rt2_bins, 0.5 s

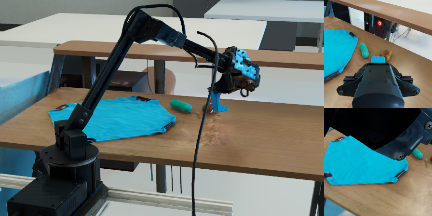R 406 -208 96, 72 51 -47, 61 -79 8, 29. Camera -774 -407 453, 91 27 -32, 29 -96 0

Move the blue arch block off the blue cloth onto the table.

0 125 100 111 156 106 116 197
